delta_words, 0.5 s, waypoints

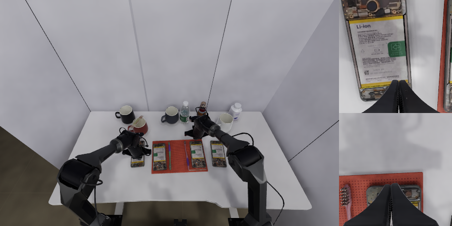R 140 807 513, -1 98 22, 100 1 -1, 0. L -174 808 392, 3 100 8, 100 -3 0, 0. Camera 853, -1 75 66, 100 2 0

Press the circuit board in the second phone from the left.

R tipaway 0 L right 67 up 16 away 71 tipaway 6
